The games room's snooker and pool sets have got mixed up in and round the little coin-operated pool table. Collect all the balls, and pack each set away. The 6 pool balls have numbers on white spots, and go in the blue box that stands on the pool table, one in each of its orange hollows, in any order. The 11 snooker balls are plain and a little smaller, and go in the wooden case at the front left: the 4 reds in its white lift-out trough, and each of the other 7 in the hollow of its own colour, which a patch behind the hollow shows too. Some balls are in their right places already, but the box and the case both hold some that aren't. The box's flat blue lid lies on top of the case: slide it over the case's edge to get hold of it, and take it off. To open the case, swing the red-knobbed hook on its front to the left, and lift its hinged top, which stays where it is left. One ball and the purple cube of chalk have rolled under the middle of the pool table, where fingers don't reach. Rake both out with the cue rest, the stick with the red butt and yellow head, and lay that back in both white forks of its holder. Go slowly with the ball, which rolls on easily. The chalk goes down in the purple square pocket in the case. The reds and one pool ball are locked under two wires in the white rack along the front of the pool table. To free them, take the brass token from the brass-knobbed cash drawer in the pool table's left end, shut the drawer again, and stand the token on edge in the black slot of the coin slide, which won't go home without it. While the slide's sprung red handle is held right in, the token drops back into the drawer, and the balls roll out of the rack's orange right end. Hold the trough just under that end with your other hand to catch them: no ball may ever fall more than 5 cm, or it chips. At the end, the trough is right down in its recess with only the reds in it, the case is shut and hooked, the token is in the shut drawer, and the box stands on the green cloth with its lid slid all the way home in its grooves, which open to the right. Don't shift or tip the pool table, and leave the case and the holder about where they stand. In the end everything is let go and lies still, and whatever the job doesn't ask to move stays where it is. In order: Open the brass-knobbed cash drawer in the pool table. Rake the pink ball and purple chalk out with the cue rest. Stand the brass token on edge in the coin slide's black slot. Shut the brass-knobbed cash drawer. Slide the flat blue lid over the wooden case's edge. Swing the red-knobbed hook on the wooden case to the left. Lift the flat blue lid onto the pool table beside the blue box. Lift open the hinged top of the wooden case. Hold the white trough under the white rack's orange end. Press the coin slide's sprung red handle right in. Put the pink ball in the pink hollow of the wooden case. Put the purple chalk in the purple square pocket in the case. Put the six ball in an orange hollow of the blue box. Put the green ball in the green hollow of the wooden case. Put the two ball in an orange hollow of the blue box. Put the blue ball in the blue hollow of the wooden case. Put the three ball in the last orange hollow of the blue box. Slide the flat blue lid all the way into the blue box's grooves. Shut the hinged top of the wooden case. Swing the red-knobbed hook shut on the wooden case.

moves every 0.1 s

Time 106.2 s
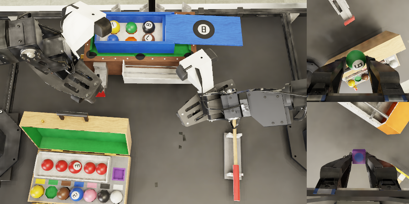C571 R531677309482592534584497554021 L467641307507600501587495450032

R450492450501473493490 L539502570496471508490
R445492446501470493490 L539502570497473505490
R444492445501470493490 L538502571498474503490
R444492445501470493490 L536501567499478501490
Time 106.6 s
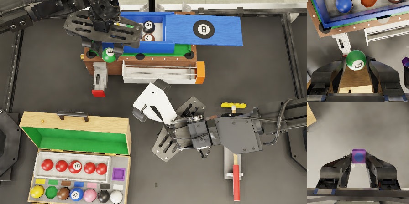C571 R512674292479594528557488581021 L481645331498600497598501481032

R444491445501470493490 L533499562500480499490
R445491445501471493490 L525503546501485498490
R446491446501472494490 L518509533502490497490
R454495453500476495490 L510518518502495497490
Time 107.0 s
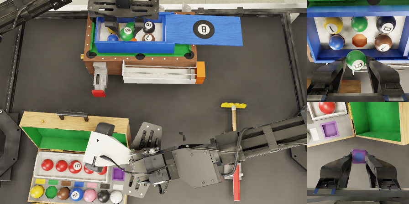C571 R495672276479595523527483595021 L488650345497600495600503496032

R461498459500480496490 L505524509502497497490
R474505476500487498490 L502523503501498498490
R484511489499493499490 L500518502
R490515500499497501490 L500507502
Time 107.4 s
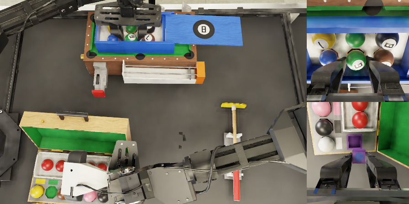C571 R485675266480596519507482598021 L490661347499600496600501498032

R492517507 L499498501
R495510507 L499497501
R498505506 L499497501
R499502503 L499497501
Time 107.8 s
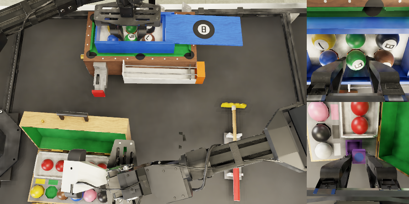C571 R483678268479596519507483598021 L490661347499600496600501498032

L499498501
L499497501
L500497501
L499497501
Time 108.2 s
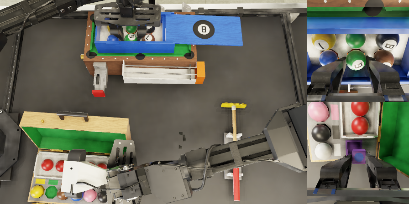C571 R483679268479596518507483598021 L490661347499600496600501498032

L499498501
L499498500
L499497501
L500497501
L499497501
L499497501
L499497501
L499497501
R499501498 L499497501501499499514
R497503497 L499497501501499499507
R496505496 L499497501501499499505
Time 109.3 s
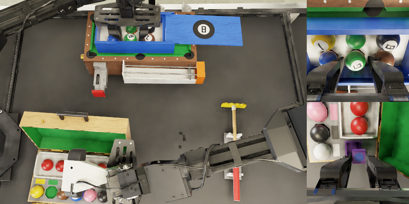C571 R483679268479596519507482598021 L489661347499600496600501498040

R494506495 L500496501
R493504494 L499481500
R493504493 L499468500
R493504494500500500490 L501458506506500498500
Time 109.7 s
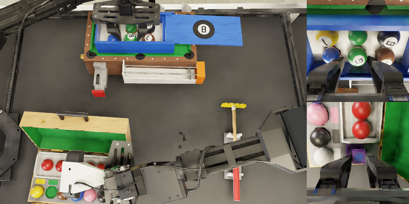C571 R481682268480596519507482598021 L489658347498600496600502499039

R494505493 L503454510510501496500
R495503493 L503464519515501496500
R497502493 L504472527518500497500
R498502494 L504487523515500497500
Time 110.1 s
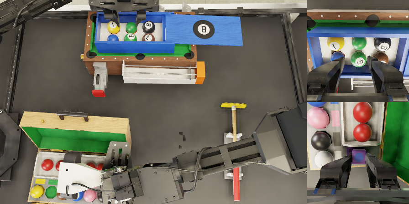C571 R480682267480596519507482598021 L488651353498600509600502499039

R498503494 L504496515510500497500
R498502494 L503497506505501498500
R498502494 L502494501503501498500
R498502495 L502493499
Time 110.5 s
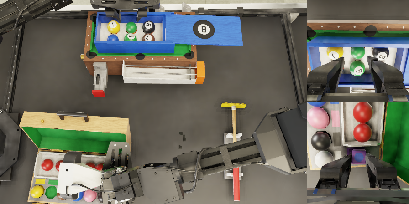C571 R480682267480596519507482598021 L489652357499599517600501499039

R498502495 L502492499
R498502495 L502491498
R498502495 L502491498
R498502495 L502491498
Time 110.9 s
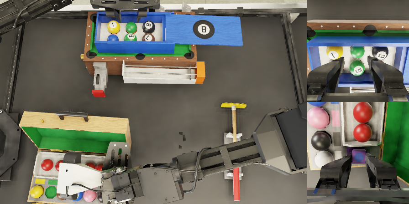C571 R480682267480596519507482598021 L489651357500598517600501499039

R498502495 L502494499
R499502495 L501497500
R499502495
R499502495
R499502495
R499502495
R501501495 L501508501
